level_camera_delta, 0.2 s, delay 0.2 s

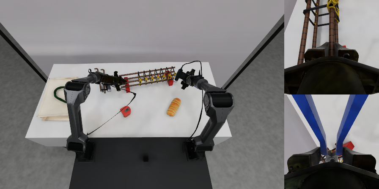R 310 833 621, 4 78 63, -45 58 -68, 43. L -117 894 628, 66 68 32, 19 26 -95, 12. Camera 1003, 1 86 51, 100 -1 0

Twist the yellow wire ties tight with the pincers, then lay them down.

R493508492494531531457 L500500500500500500488
